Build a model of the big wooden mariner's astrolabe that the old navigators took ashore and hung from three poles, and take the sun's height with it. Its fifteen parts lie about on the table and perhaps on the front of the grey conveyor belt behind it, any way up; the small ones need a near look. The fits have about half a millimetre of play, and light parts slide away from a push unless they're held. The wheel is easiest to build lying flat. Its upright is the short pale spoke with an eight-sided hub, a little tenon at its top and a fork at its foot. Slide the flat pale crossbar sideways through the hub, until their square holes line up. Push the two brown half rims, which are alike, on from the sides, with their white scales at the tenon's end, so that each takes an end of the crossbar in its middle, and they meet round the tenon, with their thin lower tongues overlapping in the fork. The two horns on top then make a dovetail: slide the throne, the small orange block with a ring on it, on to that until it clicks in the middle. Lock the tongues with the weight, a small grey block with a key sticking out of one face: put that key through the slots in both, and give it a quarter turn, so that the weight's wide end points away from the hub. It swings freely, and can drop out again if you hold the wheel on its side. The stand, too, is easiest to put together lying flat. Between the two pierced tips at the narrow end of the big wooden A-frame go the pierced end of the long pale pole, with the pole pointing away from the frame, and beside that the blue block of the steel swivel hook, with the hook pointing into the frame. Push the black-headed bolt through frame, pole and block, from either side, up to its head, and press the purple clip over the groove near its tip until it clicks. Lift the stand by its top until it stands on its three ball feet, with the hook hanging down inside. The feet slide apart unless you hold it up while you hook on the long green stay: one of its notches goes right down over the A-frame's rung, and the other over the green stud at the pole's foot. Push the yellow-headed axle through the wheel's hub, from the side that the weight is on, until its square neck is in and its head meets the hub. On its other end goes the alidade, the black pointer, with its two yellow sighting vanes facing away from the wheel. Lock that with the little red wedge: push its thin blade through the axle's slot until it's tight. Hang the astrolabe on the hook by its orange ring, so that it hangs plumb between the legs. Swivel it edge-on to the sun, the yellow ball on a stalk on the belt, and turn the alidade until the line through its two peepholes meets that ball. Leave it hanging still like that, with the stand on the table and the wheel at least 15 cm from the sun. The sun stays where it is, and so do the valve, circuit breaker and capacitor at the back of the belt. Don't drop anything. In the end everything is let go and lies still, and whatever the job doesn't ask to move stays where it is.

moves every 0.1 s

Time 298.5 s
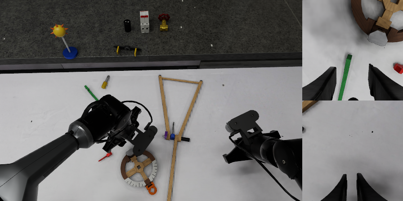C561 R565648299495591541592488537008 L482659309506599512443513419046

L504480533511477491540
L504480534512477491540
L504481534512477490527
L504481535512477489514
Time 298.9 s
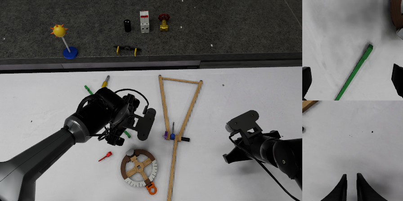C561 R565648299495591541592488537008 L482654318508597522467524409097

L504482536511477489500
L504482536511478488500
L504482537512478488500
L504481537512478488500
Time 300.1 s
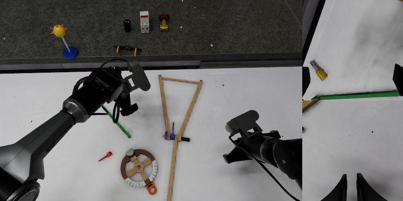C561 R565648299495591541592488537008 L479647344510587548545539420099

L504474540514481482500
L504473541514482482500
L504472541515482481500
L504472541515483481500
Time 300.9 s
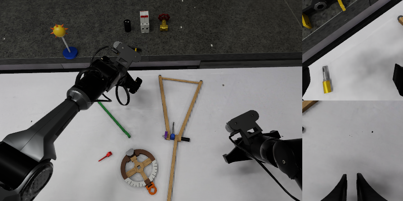C561 R565648299495591541592488537008 L476647363510578562585526454099

L504469541516485479500
L504469539516487480500
L504468535516489481500
L505467531515492484500
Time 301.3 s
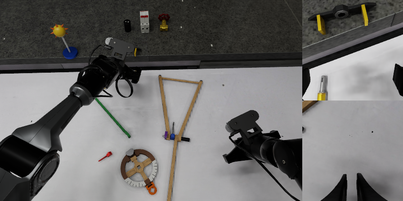C561 R565648299495591541592488537008 L475649371510573568595513472099

L506466528515494486500
L507465525514496488500
L507464522514497489500
L507464521514498490500
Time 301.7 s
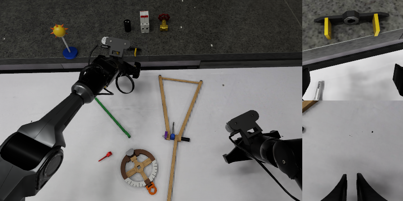C561 R565648299495591541592488537008 L474650375509571570598506481099

L507463519514499491500
L507463519514500492500
L508463519514500492500
L508462517514501493500
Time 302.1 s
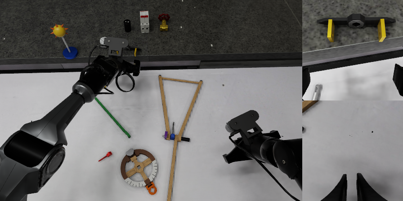C561 R565648299495591541592488537008 L473652377509569571599502486099

L508461515513502494500
L508460513513503495500
L509459512513503496500
L509460512513503496500
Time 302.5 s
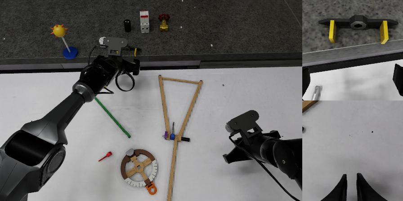C561 R565648299495591541592488537008 L473651378509569572599501487099

L509460512513503496500
L508464510512503496500
L507471507509502497500
L504481504506501498500
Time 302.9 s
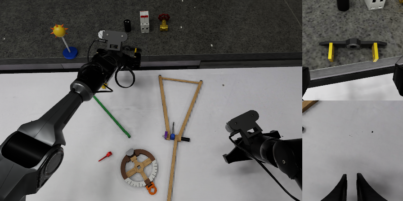C561 R565648299495591541592488537008 L475643381513561578599499484099

L502492502
L502498500
hold
hold
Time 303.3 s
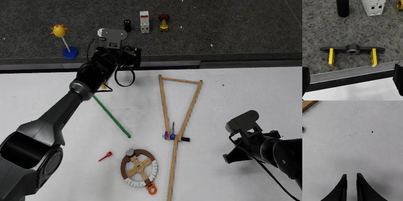C561 R565648299495591541592488537008 L475642381513560579599499485099

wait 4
L501507504499501500491
L501512509499501500491
L503517514500501500495
L502521517
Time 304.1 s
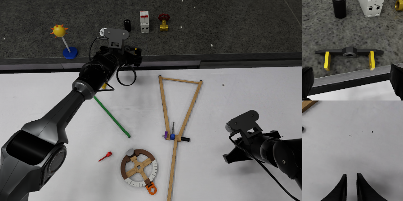C561 R565648299495591541592488537008 L477644384514559579599499483091

L500521516
L498517514
L497513511
L496510510
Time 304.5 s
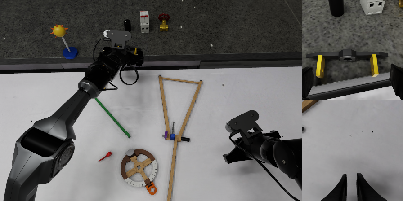C561 R565648299495591541592488537008 L478649388515559580598499483091

L496509509
L496509508
L496508506
L496507506
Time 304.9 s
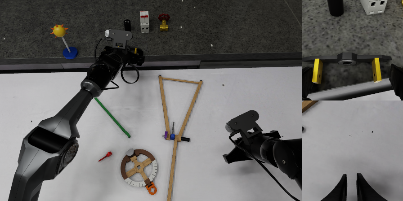C561 R565648299495591541592488537008 L478651390515559580598499483091

L496506506
L496505504
L495504502
L495503501
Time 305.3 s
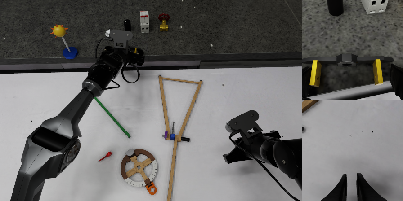C561 R565648299495591541592488537008 L478651391514559579598499483091

L495502502
L495502502
L495502501
L496502501500499500460
L498502500500499500460
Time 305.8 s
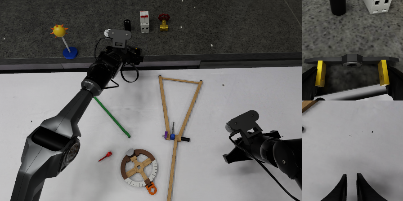C561 R565648299495591541592488537008 L477652392514559579599499483075

L499501500500499500460
L499501500500500500460
L500501500500500500460
L500501500500500500460
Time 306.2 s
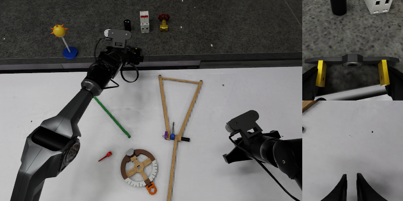C561 R565648299496591541592488537008 L477652392514559579599499484074

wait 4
R504499501500503500500 L500493499
R508499502500505501500 L500486499
R519499504500512502500 L505476493498500497490
R527499506500517503500 L510467488497500494490
R530499506500520503500 L520466479495500490490
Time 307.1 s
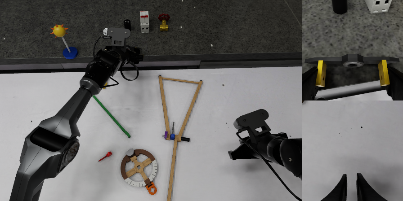C561 R571649300499591541596490525008 L477649389514563577599495486074

R530499507501520503500 L528467472494500486490
R526499506501516502500 L529473472494499486490
R524498506501514502500 L533482467492499485490
R523497506501513502500 L533487465491499484490
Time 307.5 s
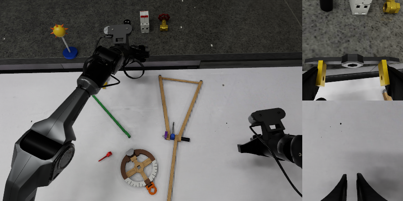C561 R579649300504591541600493506008 L485642381521566573597481489074

R520497505502512501500 L530489467491499485490
R515498505502509501500 L530489467491499485490
R511498504501507501500 L531488465490499484490
R509498504501505500500 L529490468491499486490
